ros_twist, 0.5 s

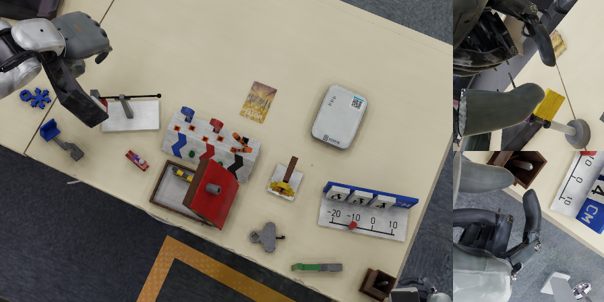R 343 -248 109, 9 76 -65, 98 4 18, 13, tips -38 153 33, -10 163 83, -19 121 31, -40 123 35, -59 115 34. L 436 440 180, -4 31 -95, -90 40 17, 26, tips 44 -120 86, 40 -152 120, 16 -111 61, -1 -116 67, -23 -112 66. Camera 140 -5 1228, 25 13 -96, 47 -88 0

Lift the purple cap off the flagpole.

right_twist: {linear: {x: 0.000, y: 0.000, z: 0.000}, angular: {x: 0.00, y: 0.00, z: 0.00}}
right_gripper: {position: 0.015}
right_thumb: {thumb_x: 0.000, thumb_y: 0.000, thumb_z: 0.000}
right_index: {index_x: 0.000, index_y: 0.000, index_z: 0.000}
right_middle: {middle_x: 0.000, middle_y: 0.000, middle_z: 0.000}
right_ring: {ring_x: 0.000, ring_y: 0.000, ring_z: 0.000}
right_little: {little_x: 0.000, little_y: 0.000, little_z: 0.000}
left_twist: {linear: {x: 0.029, y: 0.104, z: -0.018}, angular: {x: 0.01, y: -0.21, z: 0.10}}
left_gripper: {position: 0.031}
left_thumb: {thumb_x: 0.000, thumb_y: 0.000, thumb_z: 0.000}
left_index: {index_x: 0.000, index_y: 0.000, index_z: 0.000}
left_middle: {middle_x: 0.000, middle_y: 0.000, middle_z: 0.000}
left_ring: {ring_x: 0.000, ring_y: 0.000, ring_z: 0.000}
left_little: {little_x: 0.000, little_y: 0.000, little_z: 0.000}
